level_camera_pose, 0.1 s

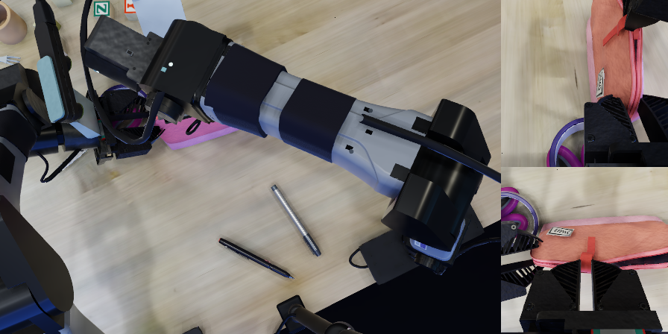R -87 642 193, -8 96 26, 96 0 27, 14. L -146 702 166, 86 46 24, 28 -2 -96, 24. Camera 764, 0 99 12, 100 0 0
R478661298492596526596500527014 L464676291586546524528498404024

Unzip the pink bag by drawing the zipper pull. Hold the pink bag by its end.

R476660297493597525595499531008 L464676291586546524528498404000
